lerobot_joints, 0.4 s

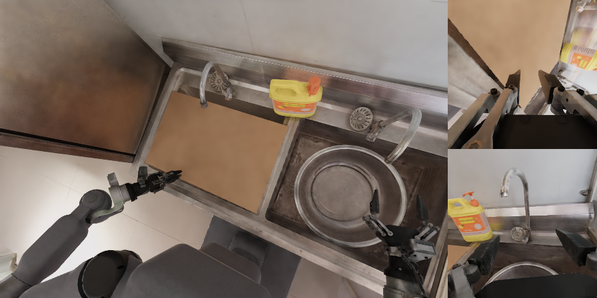R joints -102 62 73 134 44 -28 -20, 422 -333 199, 94 25 -22, 25 -97 -2, 88. L joints 168 -44 -96 -131 -151 32 -3, 228 311 73, 60 -52 -61, 61 -20 77, 29. Camera 350 -87 863, 4 31 -95, 36 -89 -28
{"right_j1.pos": -102.1, "right_j2.pos": 61.9, "right_j3.pos": 72.7, "right_j4.pos": 134.3, "right_j5.pos": 44.4, "right_j6.pos": -27.5, "right_j7.pos": -19.5, "right_grip.pos": 100, "left_j1.pos": 167.6, "left_j2.pos": -43.6, "left_j3.pos": -95.6, "left_j4.pos": -131.2, "left_j5.pos": -150.6, "left_j6.pos": 32.0, "left_j7.pos": -2.5, "left_grip.pos": 33}

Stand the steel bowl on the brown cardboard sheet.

{"right_j1.pos": -103.3, "right_j2.pos": 61.0, "right_j3.pos": 73.0, "right_j4.pos": 134.4, "right_j5.pos": 46.0, "right_j6.pos": -24.6, "right_j7.pos": -18.7, "right_grip.pos": 100, "left_j1.pos": 156.7, "left_j2.pos": -25.3, "left_j3.pos": -97.5, "left_j4.pos": -143.8, "left_j5.pos": -151.3, "left_j6.pos": 16.7, "left_j7.pos": -22.9, "left_grip.pos": 33}
